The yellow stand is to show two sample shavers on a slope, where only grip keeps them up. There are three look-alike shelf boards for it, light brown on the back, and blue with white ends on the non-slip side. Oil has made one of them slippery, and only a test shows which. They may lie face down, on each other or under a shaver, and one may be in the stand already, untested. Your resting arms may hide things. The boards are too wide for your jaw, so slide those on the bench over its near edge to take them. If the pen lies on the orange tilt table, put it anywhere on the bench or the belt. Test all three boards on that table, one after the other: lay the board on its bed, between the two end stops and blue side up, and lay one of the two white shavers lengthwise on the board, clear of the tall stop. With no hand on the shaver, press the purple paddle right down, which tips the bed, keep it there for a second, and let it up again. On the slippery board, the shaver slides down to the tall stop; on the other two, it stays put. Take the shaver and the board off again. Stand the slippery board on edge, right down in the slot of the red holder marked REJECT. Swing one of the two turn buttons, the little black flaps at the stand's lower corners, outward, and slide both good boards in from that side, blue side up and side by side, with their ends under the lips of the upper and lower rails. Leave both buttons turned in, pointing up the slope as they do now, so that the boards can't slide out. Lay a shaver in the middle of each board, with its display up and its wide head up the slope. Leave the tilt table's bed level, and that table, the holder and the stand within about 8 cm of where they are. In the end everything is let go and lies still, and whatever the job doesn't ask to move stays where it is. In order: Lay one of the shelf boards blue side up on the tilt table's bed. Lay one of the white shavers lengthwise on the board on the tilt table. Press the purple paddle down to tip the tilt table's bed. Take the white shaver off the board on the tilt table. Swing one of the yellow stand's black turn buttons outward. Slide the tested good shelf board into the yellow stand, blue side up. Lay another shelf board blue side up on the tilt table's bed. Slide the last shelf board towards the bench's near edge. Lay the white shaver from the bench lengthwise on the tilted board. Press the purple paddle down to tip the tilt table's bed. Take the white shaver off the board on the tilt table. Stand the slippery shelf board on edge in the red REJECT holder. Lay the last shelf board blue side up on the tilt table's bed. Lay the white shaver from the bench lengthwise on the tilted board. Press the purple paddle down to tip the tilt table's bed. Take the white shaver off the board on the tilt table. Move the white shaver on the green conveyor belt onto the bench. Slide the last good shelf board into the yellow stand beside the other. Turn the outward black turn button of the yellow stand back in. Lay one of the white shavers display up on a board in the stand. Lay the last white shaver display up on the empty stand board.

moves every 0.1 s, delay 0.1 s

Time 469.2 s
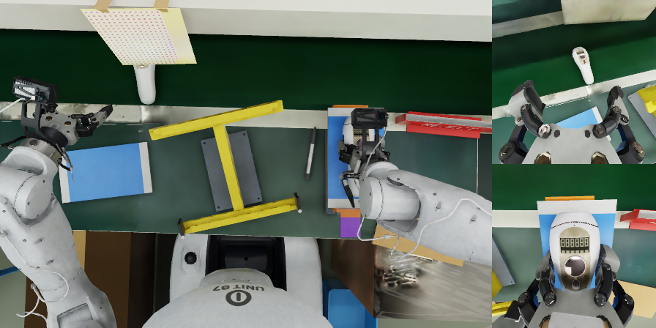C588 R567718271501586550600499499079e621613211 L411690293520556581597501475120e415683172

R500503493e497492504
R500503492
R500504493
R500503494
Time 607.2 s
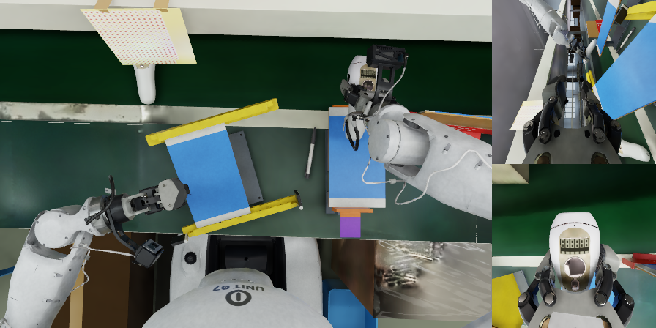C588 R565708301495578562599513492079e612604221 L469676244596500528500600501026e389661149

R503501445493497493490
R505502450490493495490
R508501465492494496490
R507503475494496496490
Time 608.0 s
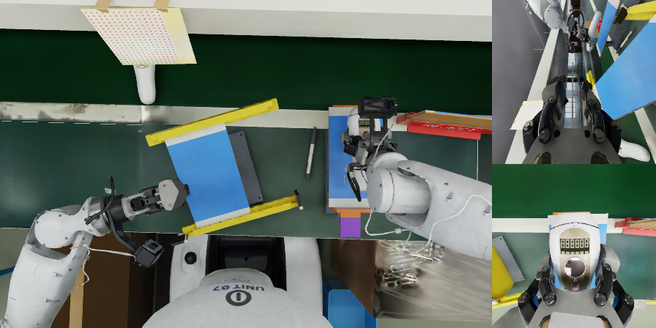C588 R567709275500586550600501499079e616599213 L469676244596500528500600501026e389661149

R499501498
R499501498
hold
hold
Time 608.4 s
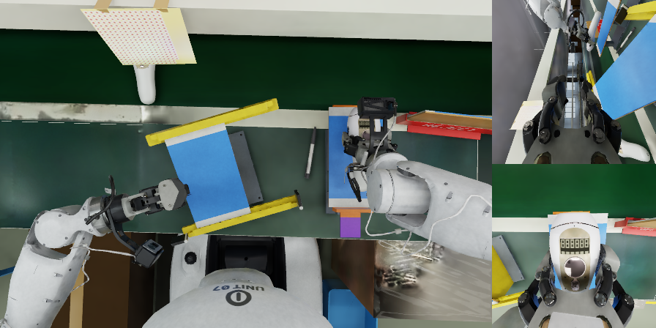C588 R567709275500587550600500499079e616598214 L469676244596500528500600501026e389661149

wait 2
R500509500499501500490
R500517500498503500490
R500518500499503500490
R500515500
R500514500e492503512
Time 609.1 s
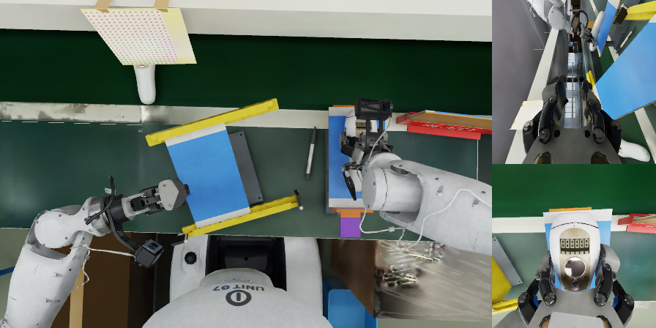C588 R567715274501587549600501496079e614601217 L469676244596500528500600501026e389661149

R500513501e491501512
R501508501499500499525
R501504500499500499525
R501501501500500500521
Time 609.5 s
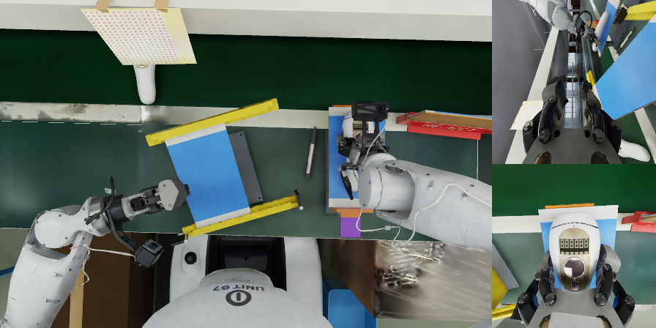C588 R567719274502588548600500496090e612602220 L469676244596500528500600501026e389661149

R501500500500500500505
hold
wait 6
R500485497
R500471493
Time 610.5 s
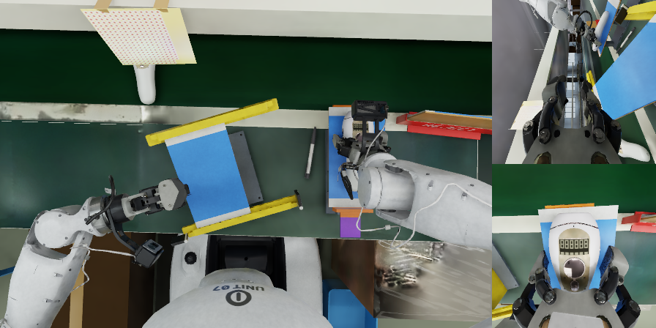C588 R567718274502588548600500496102e612601220 L469676244596500528500600501026e389661149

R498465493
R499468493
R501477491500501503500
R503485489499502504500e504483482
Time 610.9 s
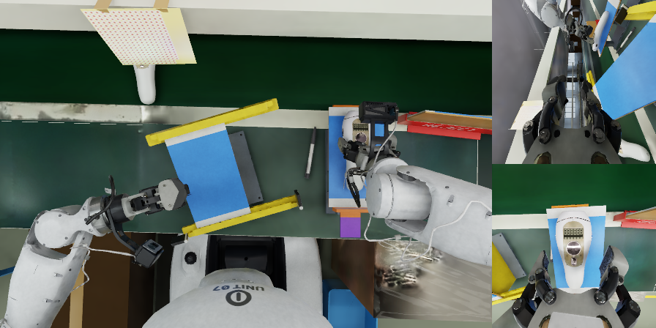C588 R567706271501588548600500496102e616595211 L469676244596500528500600501026e389661149

R510497476495505510500e511490470
R517504466492508515500
R523512450488514521500
R524514442487518524500
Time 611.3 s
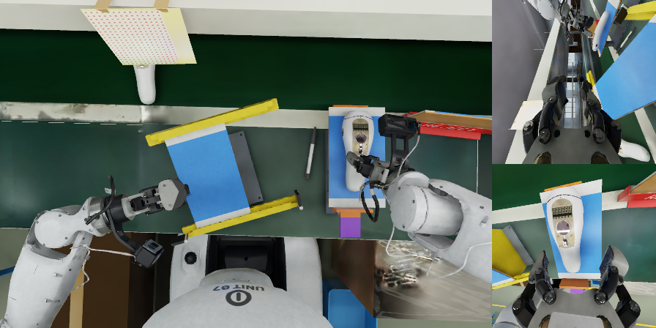C588 R572707259490591540598517486102e620591198 L469676244596500528500600501026e389661149

R522512441489519524500
R523509444492517521500
R517505451496514517500
R513504457498512513500
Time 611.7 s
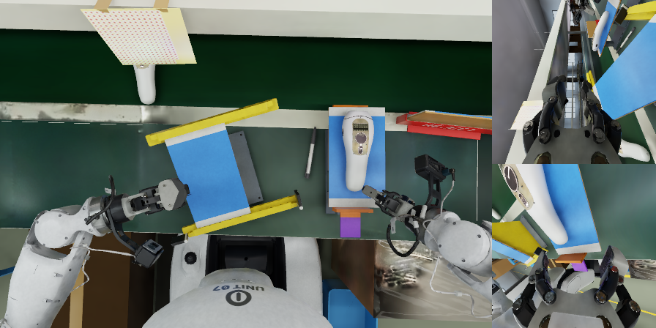C588 R577711236466588533581545462102e621585183 L469676244596500528500600501026e389661149

R501509458499515511500
R494515456500518511500
R484522454500521511500
R482527454499524510500
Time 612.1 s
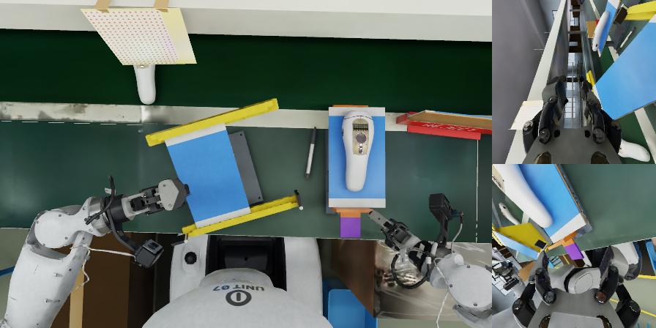C588 R577715220461581544562558447102e622587181 L469676244596500528500600501026e389661149

R479524462499520508500e517545509
R481521471500516505500e514545509
R486520481500510502500
R490521488500505501500
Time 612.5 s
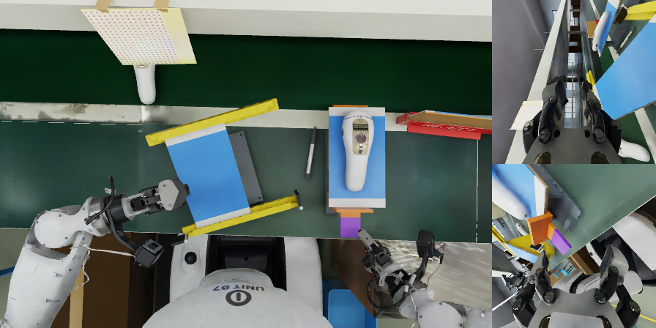C588 R570724208467577555541564435102e628603182 L469676244596500528500600501026e389661149

R497521496
R499522498
R500519500e502520501
R500516501e501517502
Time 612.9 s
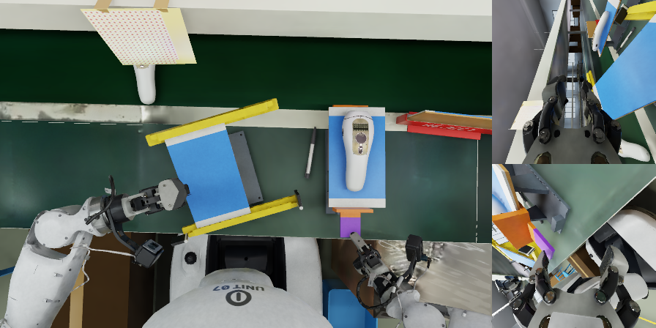C588 R569732206468577556538564434103e630614179 L469676244596500528500600501026e389661149

R501516499
R502517499
R502517501
R502517502
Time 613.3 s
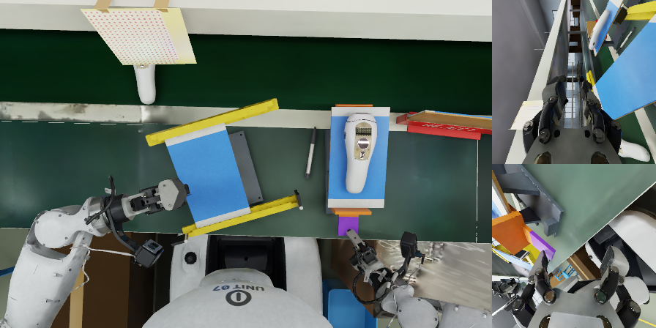C588 R568738207467576556538565434104e630621179 L469676244596500528500600501026e389661149

R502517503
R502516504
R502514504
R502512504
